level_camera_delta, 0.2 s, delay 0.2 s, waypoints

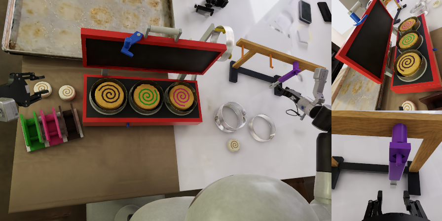R 788 751 424, 5 66 75, 100 1 -8, 41. L -167 653 269, 68 47 57, 26 57 -78, 34. Camera 864, 28 91 32, 96 -29 0

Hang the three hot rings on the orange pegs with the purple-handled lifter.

R502496502501501501501 L500500500500500500501
